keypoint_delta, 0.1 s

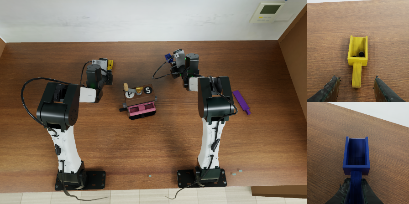R 117 824 614, -39 49 78, 89 -3 46, 11. L -234 838 575, 8 50 86, 100 0 -9, 40. Camera 878, 1 90 43, 100 -2 0

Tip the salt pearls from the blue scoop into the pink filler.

R491521503510502505490503495 L500500500496500500505500499
